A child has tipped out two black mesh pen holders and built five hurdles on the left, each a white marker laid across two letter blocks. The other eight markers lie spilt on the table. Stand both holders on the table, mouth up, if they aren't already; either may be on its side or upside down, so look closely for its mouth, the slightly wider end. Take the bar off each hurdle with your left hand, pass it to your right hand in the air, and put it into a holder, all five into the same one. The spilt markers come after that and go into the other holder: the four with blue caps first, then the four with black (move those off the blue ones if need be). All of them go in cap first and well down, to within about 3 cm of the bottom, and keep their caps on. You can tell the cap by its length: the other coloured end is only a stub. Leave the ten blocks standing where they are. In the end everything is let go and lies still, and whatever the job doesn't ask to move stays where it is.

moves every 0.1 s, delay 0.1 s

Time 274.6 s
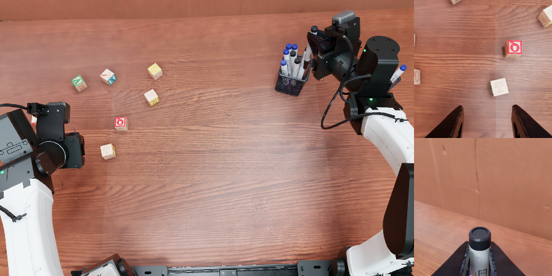C570 R555666375456525586589503545014 L420680314498583556600500504036

R498501506
R498501505
R498498505
R498495504502500499490
R498495505
R498496505
R498496505
R498496505
R498496505
R498496505
R498496504
R499496504
R500497504
R500497504
R500497504
R500497504
R500497504
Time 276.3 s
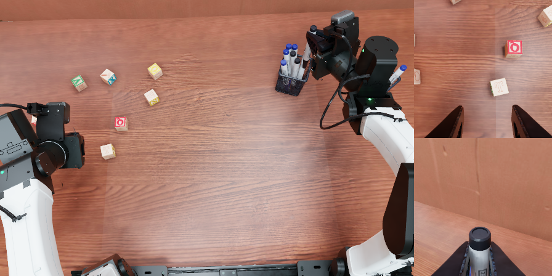C570 R554666376456524586589502545014 L420680314498583556600500504036

R500497503
R500498501
hold
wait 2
R500508501501500500506
R499517502
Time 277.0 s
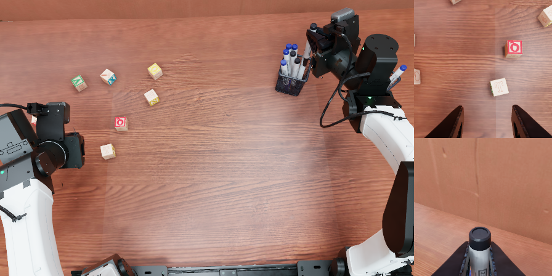C570 R554664377456522587589500545014 L420680314498583556600500504036

R500536500
R500553497495500500500
R502564494493500500500
R504565492493500500500
R505561491494500500500
